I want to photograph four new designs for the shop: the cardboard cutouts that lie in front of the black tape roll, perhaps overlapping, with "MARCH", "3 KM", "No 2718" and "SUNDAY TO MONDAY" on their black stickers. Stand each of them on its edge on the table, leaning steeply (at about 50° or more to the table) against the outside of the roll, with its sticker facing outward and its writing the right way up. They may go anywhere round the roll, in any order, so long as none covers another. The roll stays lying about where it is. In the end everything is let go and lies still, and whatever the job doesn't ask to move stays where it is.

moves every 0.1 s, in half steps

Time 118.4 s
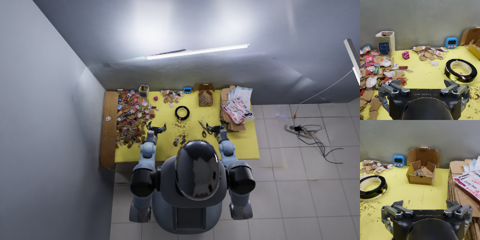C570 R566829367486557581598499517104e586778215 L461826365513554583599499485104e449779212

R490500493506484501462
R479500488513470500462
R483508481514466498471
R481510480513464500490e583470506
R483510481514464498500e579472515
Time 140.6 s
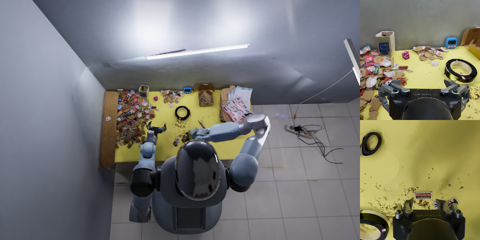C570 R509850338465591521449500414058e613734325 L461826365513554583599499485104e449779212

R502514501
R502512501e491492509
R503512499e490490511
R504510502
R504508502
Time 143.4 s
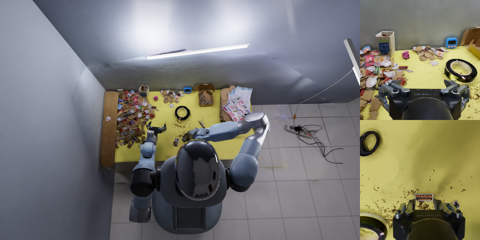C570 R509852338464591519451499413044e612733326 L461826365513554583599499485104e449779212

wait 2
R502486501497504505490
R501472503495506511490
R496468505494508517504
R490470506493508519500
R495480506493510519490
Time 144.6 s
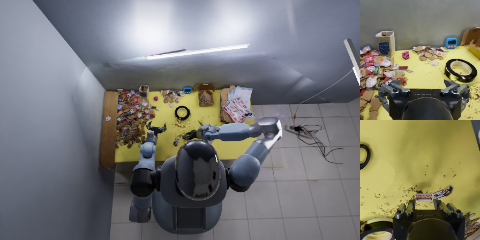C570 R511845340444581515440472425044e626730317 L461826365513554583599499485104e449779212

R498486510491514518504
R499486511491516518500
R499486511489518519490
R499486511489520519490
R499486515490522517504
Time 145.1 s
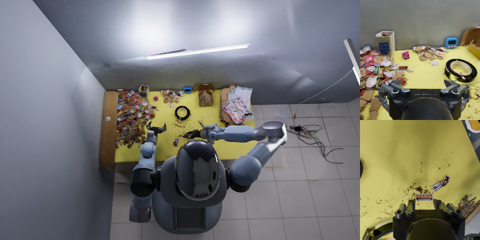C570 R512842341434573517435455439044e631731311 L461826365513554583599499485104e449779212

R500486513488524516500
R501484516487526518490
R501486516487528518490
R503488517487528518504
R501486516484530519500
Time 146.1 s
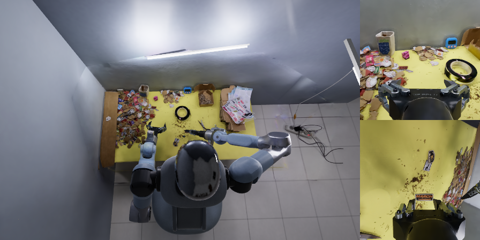C570 R515838349428560535434425494044e637737298 L461826365513554583599499485104e449779212

R502492519484532519490
R503494517485530517504
R503494517485528517500
R504494520485528517490
R505496518485528517490
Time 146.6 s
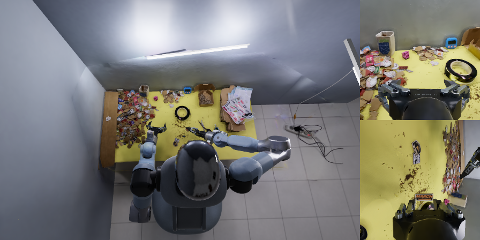C570 R517838352430555546449417522044e638741293 L461826365513554583599499485104e449779212

R503496517485526517504
R504496515488524516500
R503496517488522516490
R501496516488522516490
R499496517488522516504
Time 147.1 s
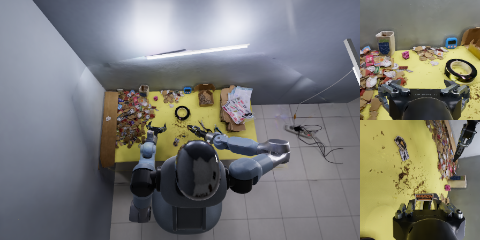C570 R519838355433552553466415541044e638744290 L461826365513554583599499485104e449779212

R498496514487522518500
R499498515487522518490
R500498518487522518490
R499498517489522519504
R499498517488522521500
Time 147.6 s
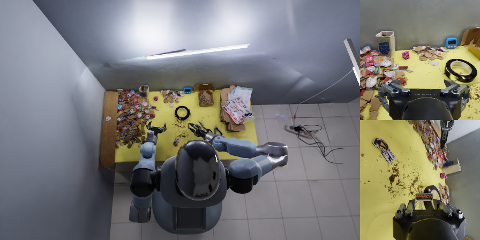C570 R520839359436548560493419558044e636749286 L461826365513554583599499485104e449779212

R498500514485522522490
R499498517485522522490
R499500517483522521504
R500502518483524523500
R500500520483524523490e489528477
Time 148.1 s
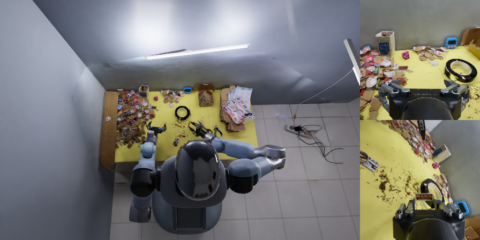C570 R521840363440546566521430568044e635753283 L461826365513554583599499485104e449779212

R499502517481524522490e487528476
R498502519480526524504
R498504519480524524500
R498504519479524521490
R500504520477524520490
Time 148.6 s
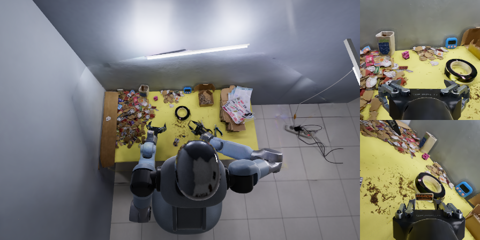C570 R522842366446549569549452573044e632758279 L461826365513554583599499485104e449779212

R496504518477524520504
R494504517475522519500
R492506516474522517490
R494506517473522514490
R491504515471522515504
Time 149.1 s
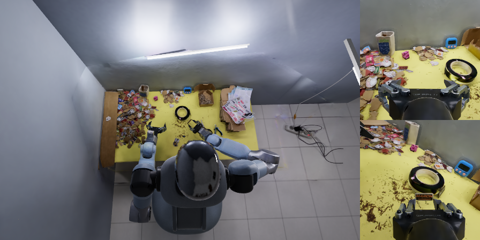C570 R522846370453558566569479569044e629763278 L461826365513554583599499485104e449779212

R491502515473520514500
R492498512485512508490
R491500509489508506490
R492506507484510506504
R490504513484512506500e478520499
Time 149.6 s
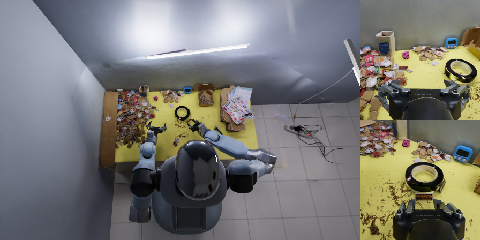C570 R521848371456566561578495562044e626765278 L461826365513554583599499485104e449779212

R494502513489508504490e483516499
R495498506
R498498504500502500504
R495496502
R495496502500500500490
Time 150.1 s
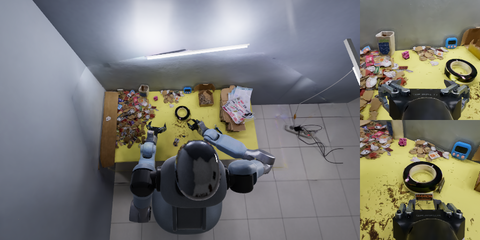C570 R520848372457568560580498560044e624767278 L461826365513554583599499485104e449779212

R496496503
R496496503502500501504
R496496503
R498498499500500500490
hold
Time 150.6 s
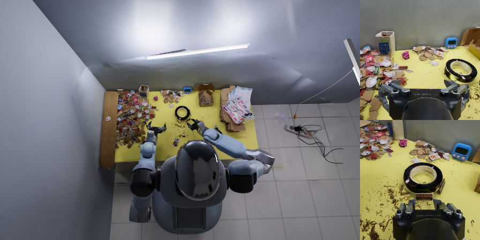C570 R520848373457567560580497560044e624767278 L461826365513554583599499485104e449779212

R500500500500500500504
hold
R502502501500500500490
R498506504
R495508506499500502504
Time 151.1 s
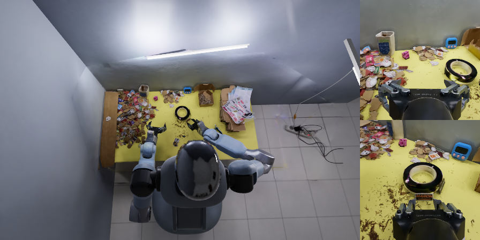C570 R520848373457567560580498560044e623768278 L461826365513554583599499485104e449779212

R493506506
R495506506498500499490
R492508507
R492506507500500500504
R496508505
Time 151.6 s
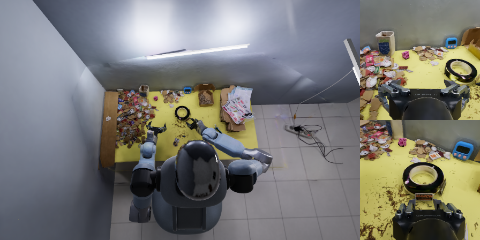C570 R518850375457568560580498560044e621769279 L461826365513554583599499485104e449779212

R496508503500500500490
R496508500
R496508498500498500504e501496512
R496508498e501494512
R503508499501500498490
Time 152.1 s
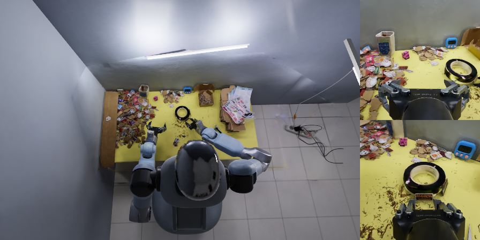C570 R517851375456567560580498560044e621769281 L461826365513554583599499485104e449779212

R504506500498500499514
R501504498498500499513
R501502498500500500510
hold
hold
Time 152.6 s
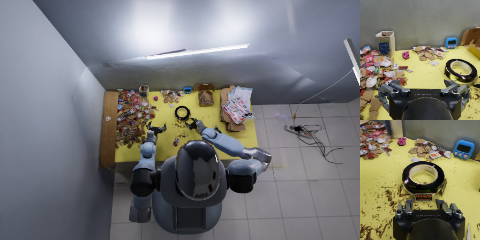C570 R518851375457567560580498560056e621768281 L461826365513554583599499485104e448779212

R499502497
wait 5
R509484491 L511502485488500492460
R517468482 L524504472474502485460
R531450477 L525496474473502483460e396488528
R536440479 L522492482476500484478e305460552
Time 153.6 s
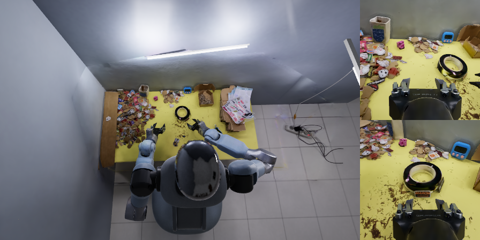C570 R521847371457568559580499560056e625765278 L465827360519564575598487486063e443779214

R532448484 L517504477479504492490e326454555
R534450485 L525508474477504492500e373458558
R542448482 L523506475478500490500
R544450486 L519502483482498491500
R544452487 L520504481481496489500e448478544
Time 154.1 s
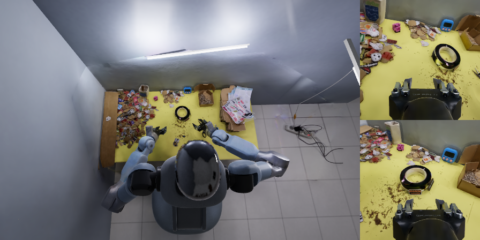C570 R532835367457568559580498560056e636755273 L470829354525575561596475491054e413770227

R552454487 L520504481479496488500e454480547
R550456493 L514504484482496491500
R550462493 L517504484481492489500
R558462494 L520506481478488485500e490500526
R555470497 L515506487483490490500e485494528
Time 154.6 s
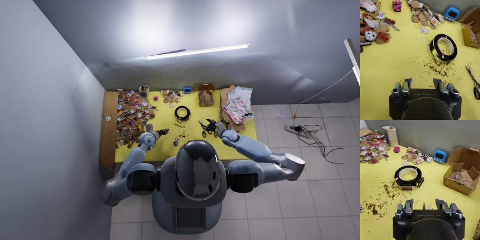C570 R546826364456568559580499560056e646740268 L475831348532582547592462504054e407768235

R547478500 L512508484480488491500
R545484499 L517510477476484486500
R532492502 L521508479476478484500e500506524
R510496502 L517510482476476486500e487496532
L517512479475478488500
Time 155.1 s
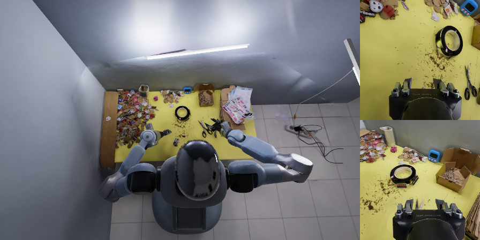C570 R554823363457568559580498560056e649732265 L480834341535588533584455531054e407770240

R498496504 L517512482476476489500
R498496504 L517510482476472489500e504506515
R499496502 L517510482476472489500e499502517
L513512482477472492500
L517512482478470490500
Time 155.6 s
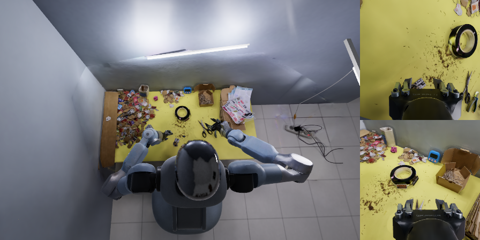C570 R554823364457568559580499560056e649732265 L484837336537590523568457560054e410773243

L517512484480470491500
L513514482479470492500e513508501
L516512481479470492500e505504504
L513512482479470492500
L515512483479470492500
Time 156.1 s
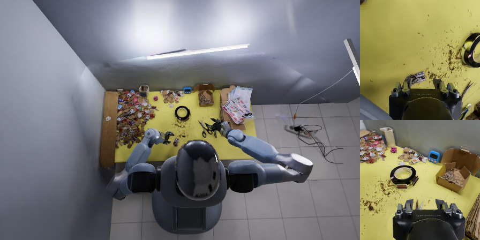C570 R554823364457568560580499560056e649732265 L488839332538591518547465581054e414776242

L514514484481468493500
L514514484480468495500e504502502
L513516482478468494500e495498506
L509516486482468496500
L511516485482468496500
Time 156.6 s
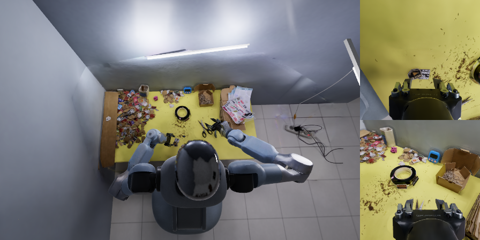C570 R554823364457568560580499560056e649732265 L491843328538592512516480597054e418778242

L512516484480470495500e504504500
L508514488482472496500e495498506
L503512495489480499500
L504512495492486498500
L504514495493486497500
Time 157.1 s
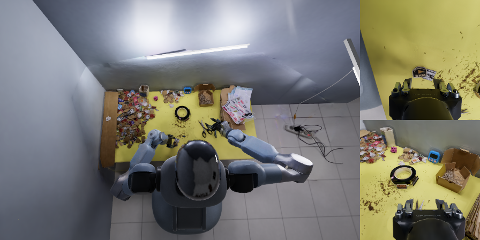C570 R554823364457568560580499560056e649732265 L493846326539592509496492600054e420779241

L503516495492486498500e499500502
L503514495492486498500e496498505
L501508498496494500500
hold
hold
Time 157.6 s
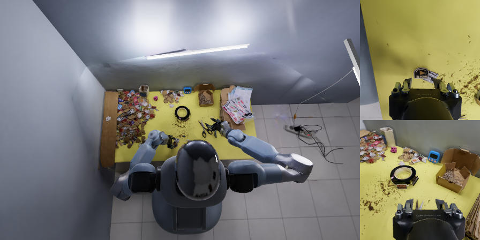C570 R554823364457568560580499560056e649732265 L494848325539592508489496599054e420779241

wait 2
L497506496500504500500
L496510494500508500500
L495508496
L498508499
L500508500
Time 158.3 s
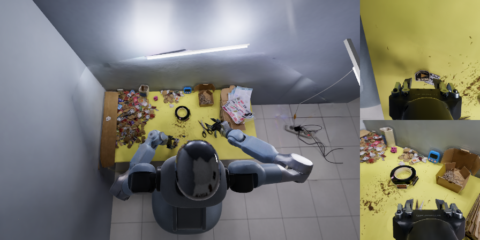C570 R554823364457568560580499560056e649732265 L493850324539592507493496600054e419779242

L502508501e490496506
L503506499e488494507
L498506499
L500506500
hold
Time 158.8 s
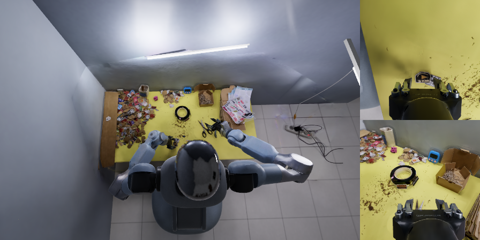C570 R554823364457568560580499560056e649732265 L493851324539592507493496600054e418778242

hold
hold
hold
L502500501
L502504501
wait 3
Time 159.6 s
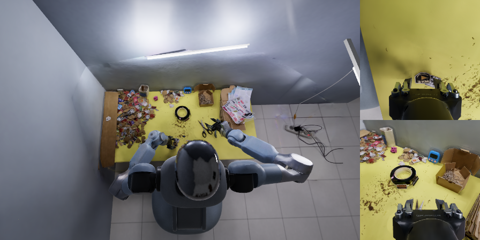C570 R554823364457568560580499560056e649732265 L493852324539592507493496600054e418778242

hold
L500502500
L500504500
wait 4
L498502499497500501500
L498504499496500500500
L498504499
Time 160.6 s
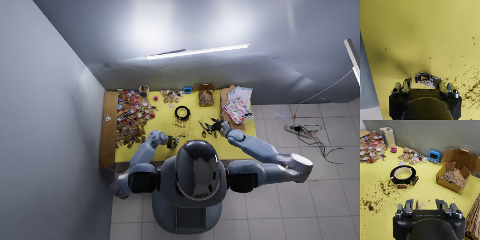C570 R554823364457568560580499560056e649732265 L494852324540592506493497600054e418778243

hold
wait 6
L498504499497498501500
L498504499496498500500
L498504499
L498504499
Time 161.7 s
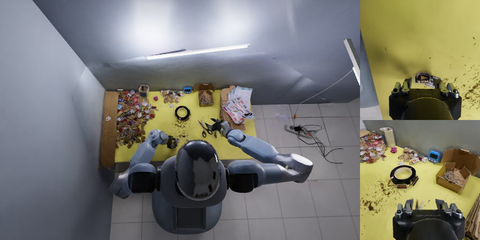C570 R554823364457568560580499560056e649732265 L494852325540592505492498600054e418779244

L497504496
L497504496
L497504496
L497504496
L497504496
L497504496
L497504496
L497504496
L497504496500500500478
L497504496500500500478
L497504492497500501485
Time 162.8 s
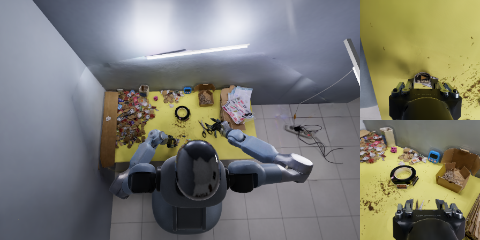C570 R554823364457568560580499560056e649732265 L494852325540591506492497600040e418779244

L497506492497500501493
L497506492497500501493
L497506492497500501493
L497504492
L497504492
L497506492
L497506492
L497506492
L497506492
L497506492
L497504492
L495490497501508503490
L494474504505514503490
L493472514514524504490
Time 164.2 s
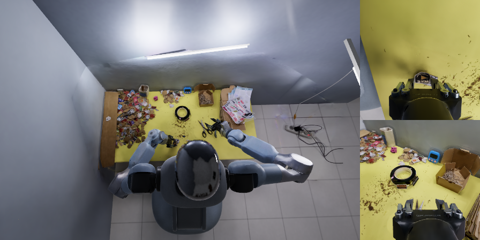C570 R554823364457568560580499560056e649732265 L493851325539592505497496600040e417778245

L495476520520530505490
L497484516520534505490e461476530
L497486516520534505490e459474531
L493486519522534506490
L495488520522534506490
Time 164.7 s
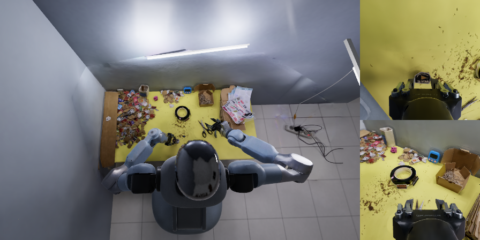C570 R554823364457568560580499560056e649732265 L492847330538592511529477593040e408772251

L493488519521534508490
L493488519521534508490
L495488520522534506490
L495490520522534506490
L492492521521532508490
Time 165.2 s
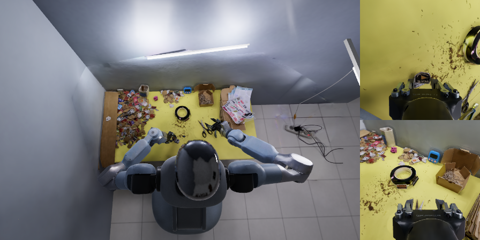C570 R554823364457568560580499560056e649732265 L491845334537591517554464576040e404769255

L494492522521532508490
L494492522521532508490
L492492521521534508490
L492492521519532507490
L492494523518530509490
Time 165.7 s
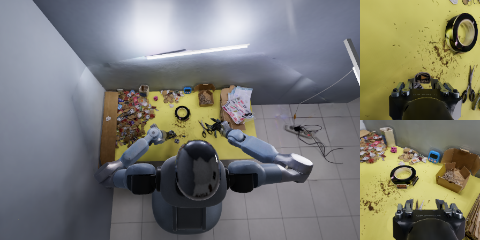C570 R554823364457568560580499560056e649732265 L490843340538589523577455546040e399764258

L492496523518528509490
L492496521519528507490
L491496520519526507490
L490498522518526509490
L492498523517526506490
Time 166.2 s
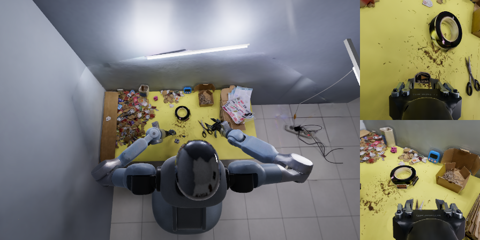C570 R554823364457568560580499560056e649732265 L489843345540587529587454517040e396761261

L492496523517524506490
L488498521516522508490
L492496521516524508490e478470527
L492498523517524506490e476464533
L488498525519522507490
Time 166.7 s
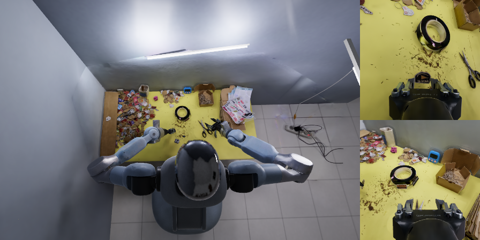C570 R554823364457568560580499560056e649732265 L488842350543584533590457491040e393755266

L489500524516520508490
L492498523514520507490
L491496524515520505490e485470526
L489498524517520506490e484466530
L487498527517520506490
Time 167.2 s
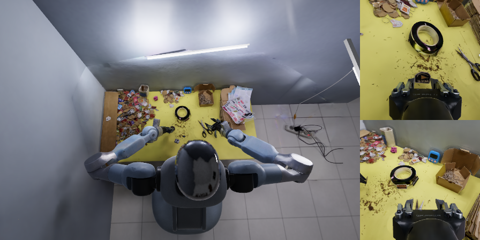C570 R554823364457568560580499560056e649732265 L488842354546581536588464468040e390750271

L492498527515520505490
L489500528515518505490
L490500526516518503490
L489500528516518503490e492478523
L488500530515518505490e493478525
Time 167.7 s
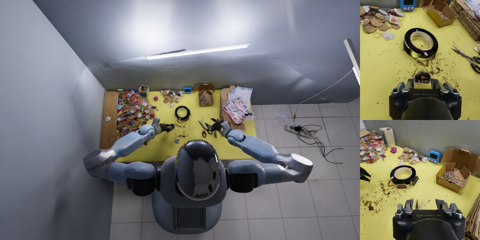C570 R554823364457568560580499560056e649732265 L487842359551577538581471450040e389747274

L489498532516518503490
L492498532514516502490
L489500532514514502490
L493498534515516501490
L494500532515516501490
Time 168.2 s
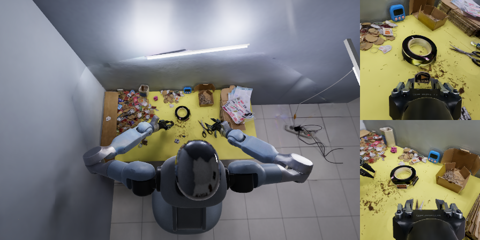C570 R554823364457568560580499560056e649732265 L486842366557572538571480432040e389745278

L493500534514514502490
L495500533513516501490
L498500537513516500490
L495502539513516500490
L497504539513516500490
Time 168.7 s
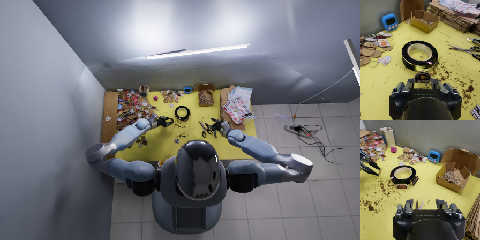C570 R554823364457568560580499560056e649732265 L486843371563569537560487421040e391746282

L499504539512514499490
L502506534509512500490
L500504529509510500490
L502502523507508499490
L501504521504506500490
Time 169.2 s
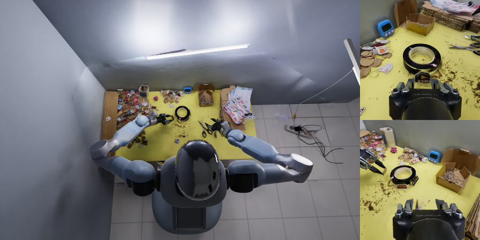C570 R554823364457568560580499560056e649732265 L488845378568565533550493414040e394748287

L504502520504506500490
L504500520506506501490
L504502520506506501490
L504498515
L499496511
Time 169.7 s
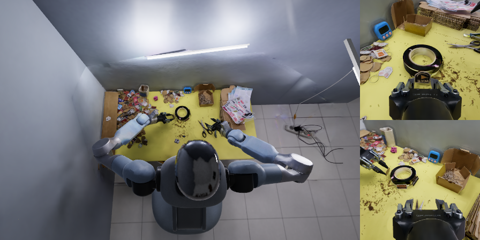C570 R554823364457568560580499560056e649732265 L489846380569565532545495411040e396749290

L498496508
L499496506
L499494506
L499496506
L500496504
hold
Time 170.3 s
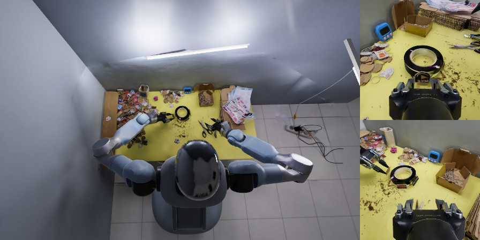C570 R554823364457568560580499560056e649732265 L489846381569564533546496411040e396749290

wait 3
L503504499
L504506497
L505508498
L505510498
L503510499
L501510498
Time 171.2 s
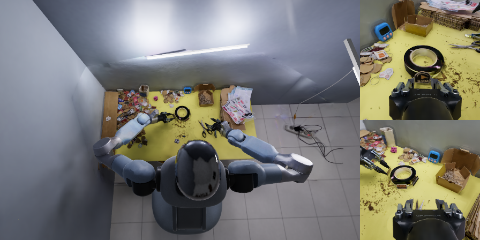C570 R554823364457568560580499560056e649732265 L490847381569564533546496411040e397750291

L499510497
L502510496
L502508496498500499514
L502506496498500499513
L499504497498500499510
